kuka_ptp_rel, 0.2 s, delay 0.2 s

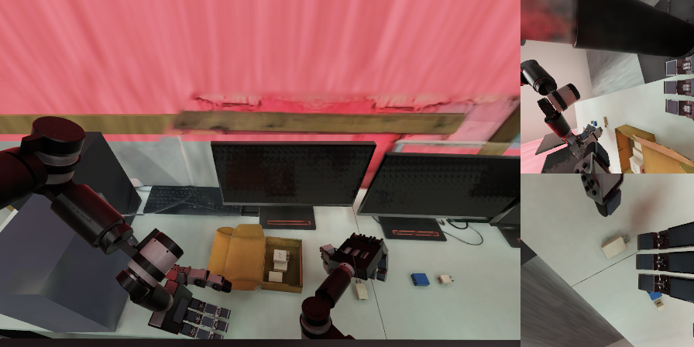R joints 96 -102 -100 -53 84 -78 -99, 349 -289 76, -44 -13 -89, -21 98 -3, 58, tips -113 -60 135, -120 -126 138, -94 -144 136, -71 -164 129. L joints -157 -76 34 103 -54 -68 -22, 247 99 156, -12 -99 1, -54 6 -84, 114, tips -111 42 144, -162 175 129, -136 197 129, -109 215 122. Torso joints 100. Base. Camera 43 -1 882, 69 1 -73, 0 -100 0

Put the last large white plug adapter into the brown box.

R: PTP_REL {A1 0.57, A2 -0.05, A3 1.60, A4 -0.34, A5 0.64, A6 -1.26, A7 -0.01}
R: GRIP(52.4)
R: SET_thumb({thumb_x 0.2, thumb_y -1.0, thumb_z -0.6})
R: SET_middle({middle_x -0.8, middle_y -1.0, middle_z 0.3})
R: SET_ring({ring_x -0.6, ring_y -0.8, ring_z 0.3})
SET_base({forward 0.0, left 0.0, turn_left -0.05})
